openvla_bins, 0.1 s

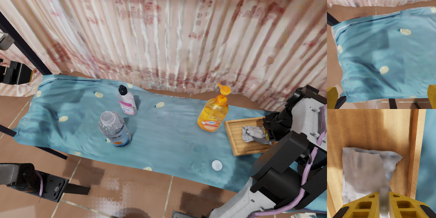R 411 102 663, 9 50 86, 11 85 -51, 8. L -457 -111 518, 10 2 99, 97 22 -10, 94. Camera 702, 0 -48 -87

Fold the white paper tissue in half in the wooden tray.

128 133 130 127 128 128 0 128 128 128 128 128 128 255
